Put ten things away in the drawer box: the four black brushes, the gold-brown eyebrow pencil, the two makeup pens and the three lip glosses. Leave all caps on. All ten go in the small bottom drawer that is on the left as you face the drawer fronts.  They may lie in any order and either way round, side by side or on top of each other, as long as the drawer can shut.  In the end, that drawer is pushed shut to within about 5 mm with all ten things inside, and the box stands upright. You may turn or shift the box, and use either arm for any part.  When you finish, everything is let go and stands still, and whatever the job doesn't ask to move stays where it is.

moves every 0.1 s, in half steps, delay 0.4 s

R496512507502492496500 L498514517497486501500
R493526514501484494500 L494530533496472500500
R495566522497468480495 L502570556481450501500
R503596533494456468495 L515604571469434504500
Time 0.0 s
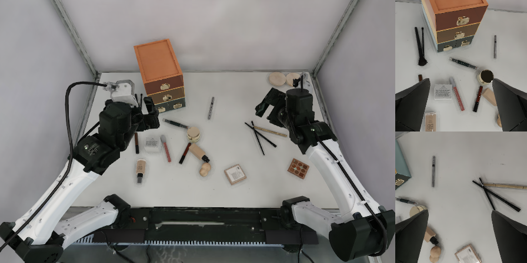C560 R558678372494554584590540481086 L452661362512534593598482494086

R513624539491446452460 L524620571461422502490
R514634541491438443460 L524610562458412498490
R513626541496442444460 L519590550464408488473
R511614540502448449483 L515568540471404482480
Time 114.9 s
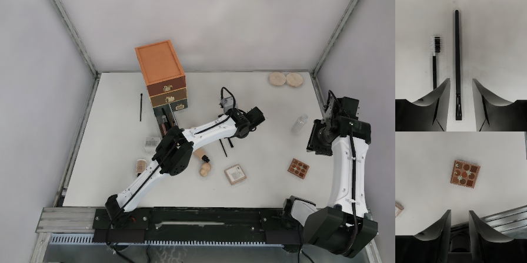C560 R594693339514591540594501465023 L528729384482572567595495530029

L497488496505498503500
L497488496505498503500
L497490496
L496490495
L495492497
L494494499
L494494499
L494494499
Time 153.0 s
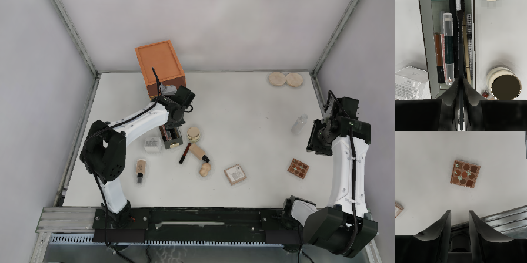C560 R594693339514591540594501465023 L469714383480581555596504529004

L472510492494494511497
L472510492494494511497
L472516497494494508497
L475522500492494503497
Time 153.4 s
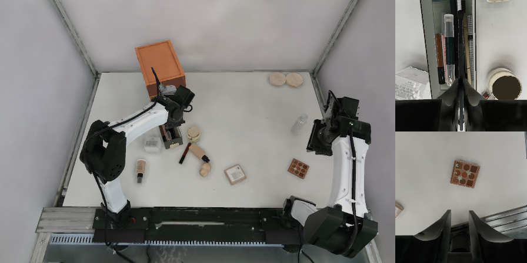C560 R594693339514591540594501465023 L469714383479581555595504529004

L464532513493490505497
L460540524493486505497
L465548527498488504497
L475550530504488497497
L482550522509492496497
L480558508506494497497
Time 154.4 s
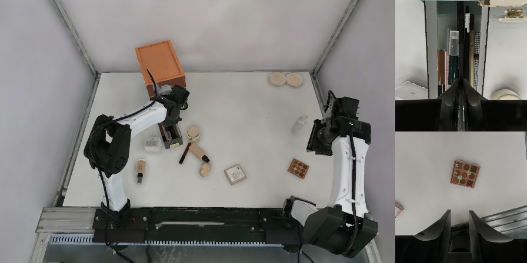C560 R594693339514591540594501465023 L464723390477580555593502536004

L475530478490496506510
L476528481490496506500
L476524481490496506500
L476524481492496507500
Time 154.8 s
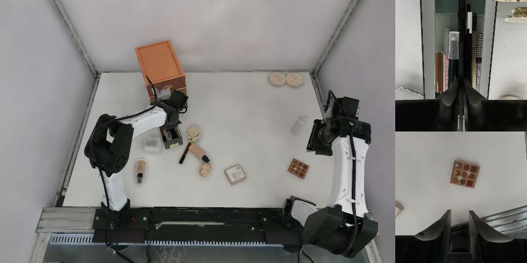C560 R594693339514591540594501465023 L463727390477580556593501537015

L476504474486496509500
L474486464483496511500
L485450469484500509500
L499414484491504504500
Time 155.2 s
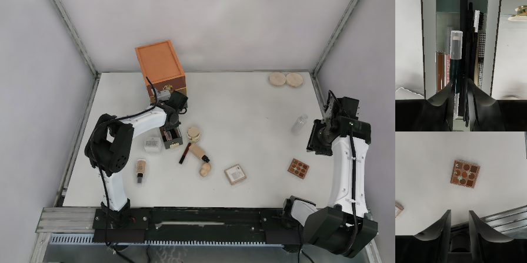C560 R594693339514591540594501465023 L463727390477580556593501537015

L537388472505532496500
L570376444515560488500
L596406399522588484506
L610442373525604484506
L595512371523600487507
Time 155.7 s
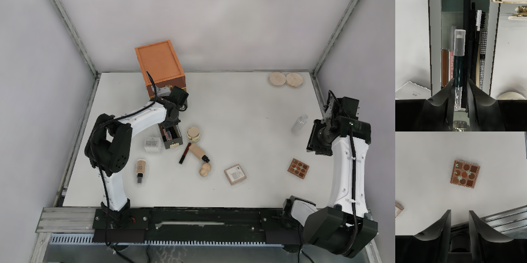C560 R594693339514591540594501465023 L464720390477581554593503535015

L582558383518592491500
L548586417511566497500
L526590446504544500500
L509572475500524504500
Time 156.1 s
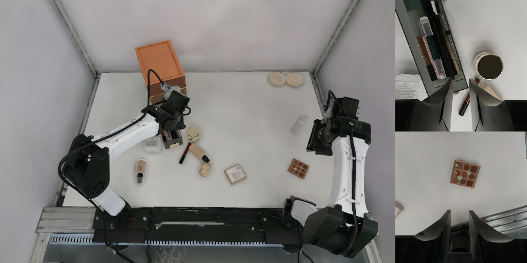C560 R594693339514591540594501465023 L478707373511574566599493491021

L499562484494512508500
L499548488494506508500
L495536484492504507500
L495522484495504504500
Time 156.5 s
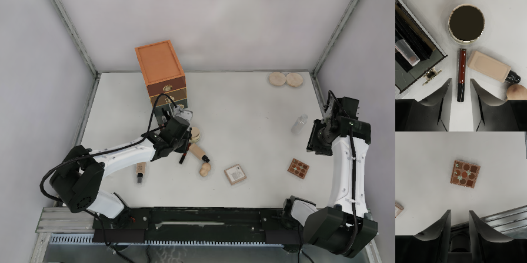C560 R594693339514591540594501465023 L482721361528574561594494465023

L495516484
L495516484
L495516484
L495516484
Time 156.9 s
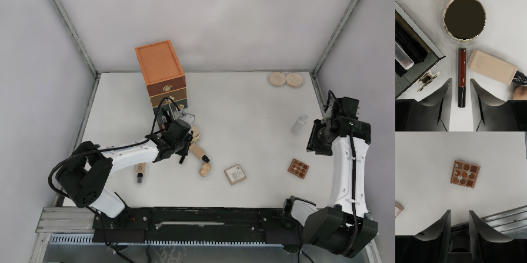C560 R594693339514591540594501465023 L482725362527576560593496464023

L495516484
L494516486
L497512489
L498506495
hold
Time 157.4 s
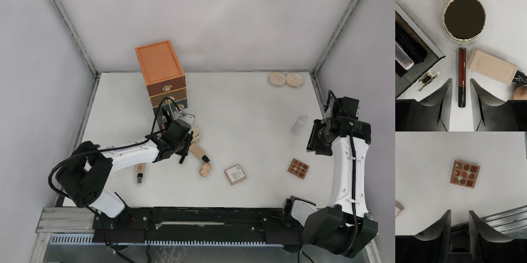C560 R594693339514591540594501465023 L482726361527576560593496463023

hold
L502516496496500503500
L504530493492502507500
L505540496490502511500
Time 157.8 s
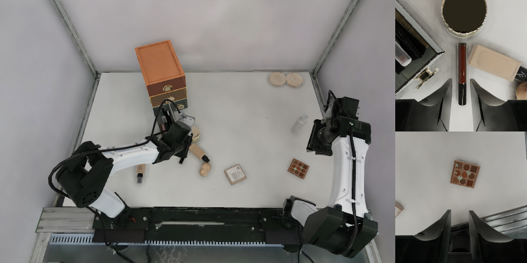C560 R594693339514591540594501465023 L482727360527577558593497462023

L504542497490502511500
L505530503492500507500
L508518506495500504500
L512508511
L513504514499500502500
L511502510
